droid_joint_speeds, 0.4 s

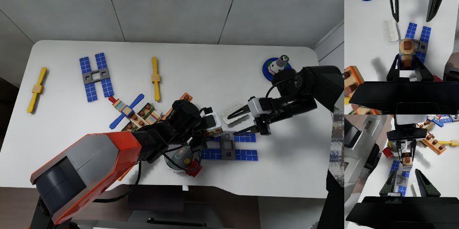R joints 3 134 -102 69 55 -109, 346 -148 133, -24 77 -58, 96 29 -2, 45. L joints -46 130 -69 -21 -19 18, 331 -86 79, 24 -73 -64, -94 -33 2, 31. Camera 178 23 690, 32 2 -95, 8 -100 0

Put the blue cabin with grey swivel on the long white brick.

[-0.03, -0.19, 0.21, 0.03, -0.01, -0.06, 0.53, -0.16, -0.43, 0.30, 0.04, 0.90, -0.83, 1.00]
